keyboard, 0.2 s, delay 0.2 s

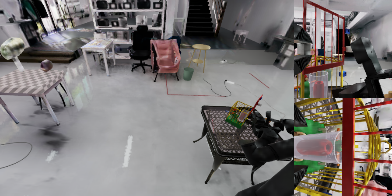R 984 962 973, -62 33 71, 75 -1 66, 70. L 942 811 885, 33 0 94, 0 100 0, 22. Camera 1055, 0 59 81, 100 0 0

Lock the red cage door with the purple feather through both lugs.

R> d14 r1 s20 k1 l1 L> f11 x22
